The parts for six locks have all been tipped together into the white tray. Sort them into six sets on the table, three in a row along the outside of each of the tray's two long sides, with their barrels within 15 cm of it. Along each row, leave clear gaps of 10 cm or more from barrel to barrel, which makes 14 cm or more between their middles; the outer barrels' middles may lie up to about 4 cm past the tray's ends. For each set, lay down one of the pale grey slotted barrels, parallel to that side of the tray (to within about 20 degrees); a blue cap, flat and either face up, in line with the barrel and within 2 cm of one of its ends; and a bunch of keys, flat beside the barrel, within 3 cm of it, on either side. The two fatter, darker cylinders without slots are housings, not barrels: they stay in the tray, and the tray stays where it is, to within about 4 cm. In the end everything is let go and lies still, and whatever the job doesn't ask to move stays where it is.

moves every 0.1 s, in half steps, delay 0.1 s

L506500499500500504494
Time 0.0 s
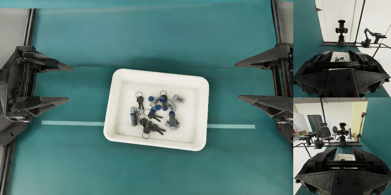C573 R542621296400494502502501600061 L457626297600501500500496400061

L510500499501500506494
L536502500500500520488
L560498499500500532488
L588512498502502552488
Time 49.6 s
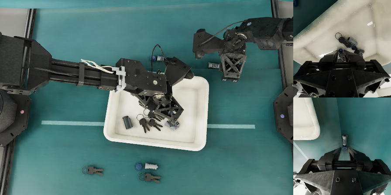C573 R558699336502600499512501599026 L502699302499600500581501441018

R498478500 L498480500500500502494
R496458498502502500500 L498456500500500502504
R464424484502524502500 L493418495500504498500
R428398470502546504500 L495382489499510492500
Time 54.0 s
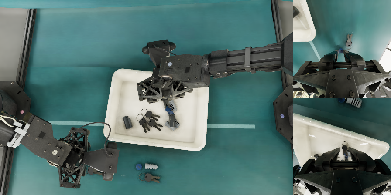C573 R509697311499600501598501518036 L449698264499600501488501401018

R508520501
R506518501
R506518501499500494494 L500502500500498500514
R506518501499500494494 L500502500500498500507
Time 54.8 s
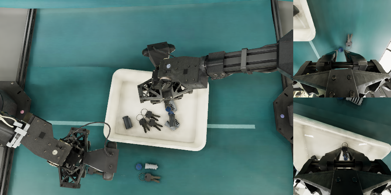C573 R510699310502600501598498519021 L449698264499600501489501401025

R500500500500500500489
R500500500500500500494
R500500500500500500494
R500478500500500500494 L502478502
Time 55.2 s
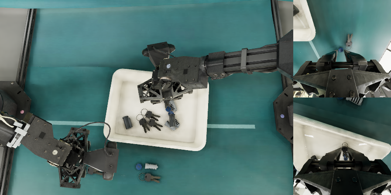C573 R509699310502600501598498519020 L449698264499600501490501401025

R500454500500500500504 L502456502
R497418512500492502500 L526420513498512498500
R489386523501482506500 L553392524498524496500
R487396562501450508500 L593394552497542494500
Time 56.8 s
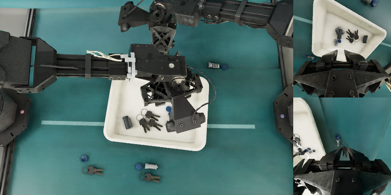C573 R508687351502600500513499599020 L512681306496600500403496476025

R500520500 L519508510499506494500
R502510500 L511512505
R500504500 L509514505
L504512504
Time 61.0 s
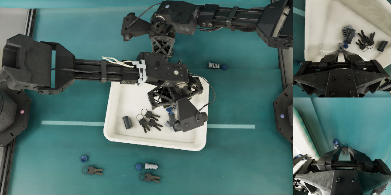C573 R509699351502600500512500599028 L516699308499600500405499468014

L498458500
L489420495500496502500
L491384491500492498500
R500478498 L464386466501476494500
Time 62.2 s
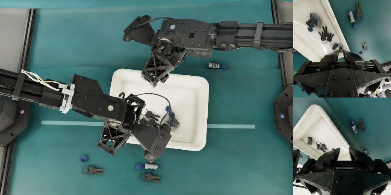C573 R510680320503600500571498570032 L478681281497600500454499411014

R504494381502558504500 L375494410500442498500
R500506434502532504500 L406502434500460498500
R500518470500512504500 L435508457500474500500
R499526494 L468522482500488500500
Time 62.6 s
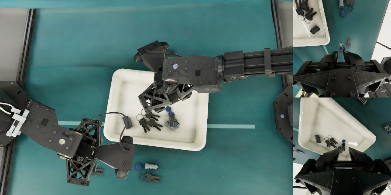C573 R511681302503600500590498544032 L458681266498600500485500401014

R498530500 L485532496
R498528502 L492540501
R500524502 L494546501
R502516502 L492542503
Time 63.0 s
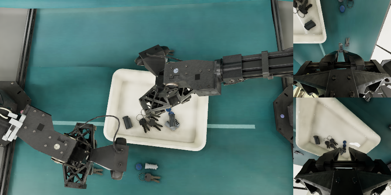C573 R511685301501600500590499543032 L456685264500600499489499401014

R500508502 L492534501
L492522501
L492514501
L492510503
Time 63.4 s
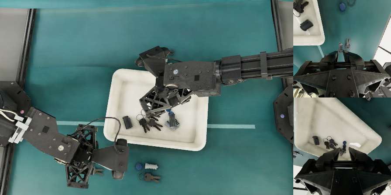C573 R511687301501600500590499543032 L456689264500600499489499401014

L492510503
L492510503
L492510503
L494506501
hold
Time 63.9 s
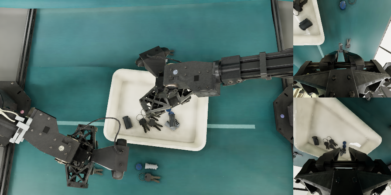C573 R511687301501600500590499543032 L456690265499600500489500401014

hold
hold
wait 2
R500514500500490500500 L496512498
R500528498500480500500 L494522499502504500500
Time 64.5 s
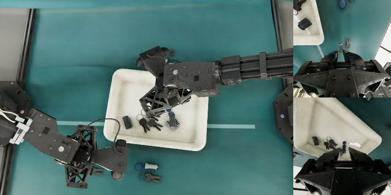C573 R511687302501600500590499544032 L455691264499600500489500401014

R502540498500472498500 L492530499
R504548498502470498500 L492534499500506500500
R504546498500482500500 L494530501
R504542498500492500500 L498522498
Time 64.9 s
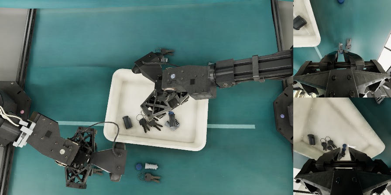C573 R511694302502600501583498556032 L454696264499600501486501401014

R502530496 L498512498
R504520498 L500504500
R504510496
R502506496
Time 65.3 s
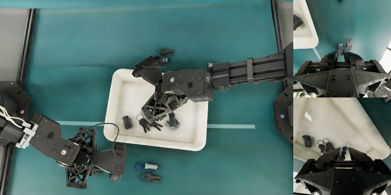C573 R511698302501600501582499557032 L454698264499600501486500401014

R502504496500496498494 L500500500500500500514
R502502496500496498494 L500500500500500500508
R502500496500498500488
R500498496500498500488
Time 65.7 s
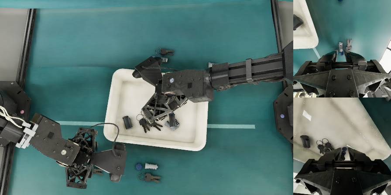C573 R512699302502600501582498557025 L454698264499600501486500401023

R500500496500498500488
R500498496500498500489
R500498496500498500494
R500498496500498500494
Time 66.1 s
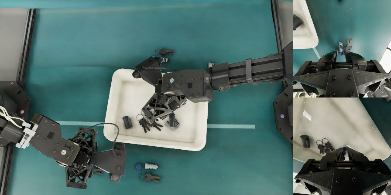C573 R512699302502600501582498558019 L454698264499600501486500401023

R502478498500500500494
R498452502500500502504
R503418492500496502500
R504390483500492504500
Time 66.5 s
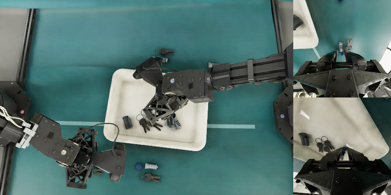C573 R513696301504600500581496558019 L454698264499600501486500401023

R528402444501474506500
R550426412499458506500
R573460385498448504500 L502480502500504500500
R586482373500444502500 L507458505
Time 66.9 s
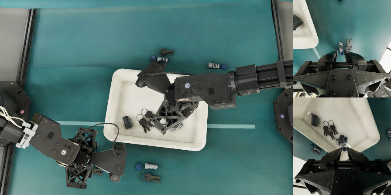C573 R519682291502600501569498572019 L453698264498600501485501401023

R590492373500442502500 L548422529500528498500
R592496372500440502500 L591392552498552496500
R588498377500442500500 L624394580497566494505
R585498379500444500500 L635406591497572494505
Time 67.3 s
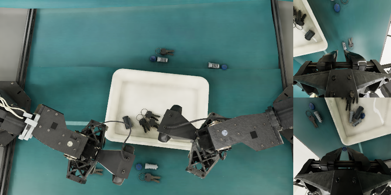C573 R537681264502600501534498594019 L464685271497600501455499411024

R564506412500458500500 L640442594498576496500
R545512440498472502500 L638470595498578498500
R521524475498488502500 L614490579500562498500
R507532493 L590500562500546496500
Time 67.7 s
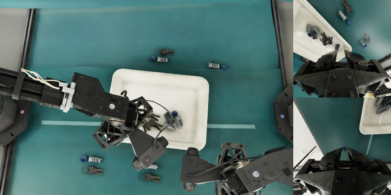C573 R546683252501600501513499599019 L486680287496600500418497443027

R502538500 L552510534500524496500
R502546502 L526518513500508496500
R502540502 L515522504
R502532504 L512524503
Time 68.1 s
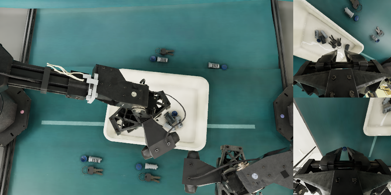C573 R546687251500600500513500599019 L492683291497600501412497452027

R502520504 L504520504
R502514504 L504514502
R502510502 L502504504
R502510504
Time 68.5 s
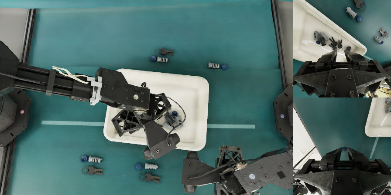C573 R546690251500600500513500599019 L493688291497600500412498452027

R502508504 L502494502
R502506502 L502492502
L502492502
L502494504
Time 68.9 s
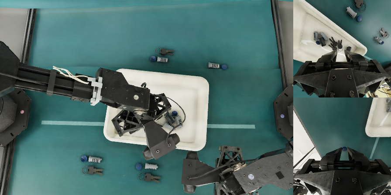C573 R546690251500600501513499599019 L493688291497600500412498452027

L502494504
L502494504
L500496504
L500496502
L502494500
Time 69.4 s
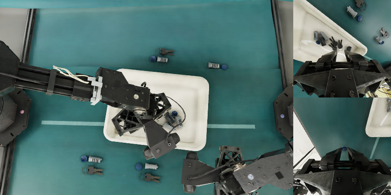C573 R546691251501600501513499599019 L493688291497600500412498452027

L502496500
L502494500
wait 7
R500512502 L498516500
R500524502 L496530500498498500500
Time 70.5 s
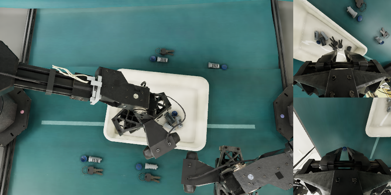C573 R546691251501600501513499599019 L493687291498600500412499452027

R500532502 L494544501
R500536504 L494556503500496502500
R500532502 L494560501
R500524500 L492558499
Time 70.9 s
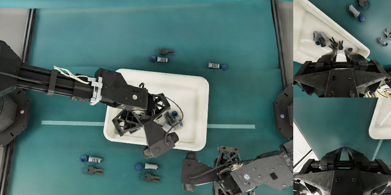C573 R546696252501600501513499599019 L493692291500600500413500451027

R500512500 L492548499
R500506502 L492540499
L492530499
L492524499
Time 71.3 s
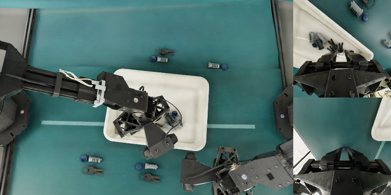C573 R546699252501600501513499599019 L493697291500600500413500451027

L492522499
L492520499
R500498500502500498514 L492520499500498504494
R500498500502500498508 L492520499500500504494
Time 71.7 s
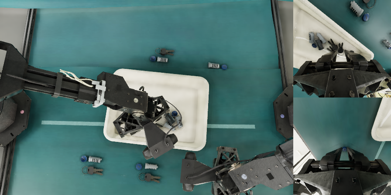C573 R546699252501600501513499599021 L493697291500600500413500451026

L494516499500500504488
R494498497 L494512499498500504488
R494496497 L494512499498500504489
R494496497 L494512499498500504494
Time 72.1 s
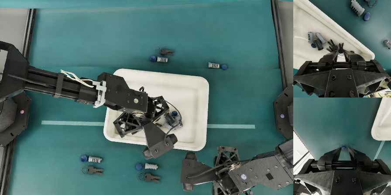C573 R547699252502600502513498599027 L493698291500600500413500451020

R496498498 L494512499500500504494
L494504497500500504494
L493500495500500504504
L489498493
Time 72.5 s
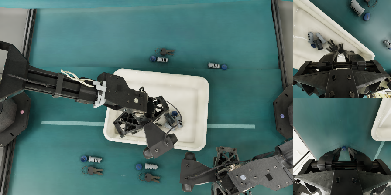C573 R546699252502600502513498599027 L493698291500600500413500451020

L487496491
R498476500 L487472495
R496454502 L490446497500500502500
R465416528498508502500 L485412528500486498500
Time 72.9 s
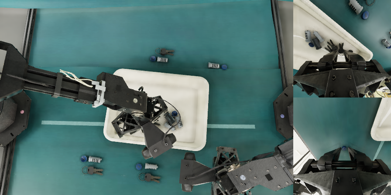C573 R546696252503600503513497599027 L490696292496600500413497450020

R435390550498514504500 L483386558499474494500
R399398580498522504500 L472406606499456494500
R380416597498526504500 L458442640500444496500
R372450608498528502500 L448472655500438498500
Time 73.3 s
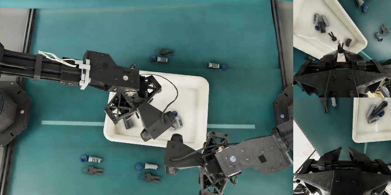C573 R531680264502600501524498597027 L485683306497600500427498432020

R370480610500530500500 L446482655500436496500
R369496606500528500500 L445488651502436496500
R371496604500528502500 L447488649502438496500
R395500585500522502500 L448488645502440496500
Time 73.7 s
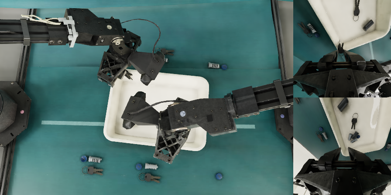C573 R510678281502600501540498592027 L477682329497600498454497411020

R419502566500516502500 L446490655502440500500
R454512534500508502500 L452496641504450500500
R479522510 L459508618506462501500
R492528501 L472524574506478501500
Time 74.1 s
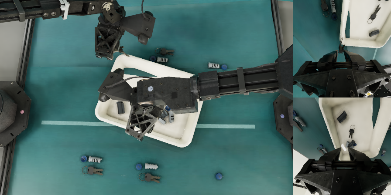C573 R498681291503600501549498587027 L470681348499600497482497402021

R496532498 L494530531504492500500
R502528498 L508536503
R504524498 L506542497
R504512498 L505532495
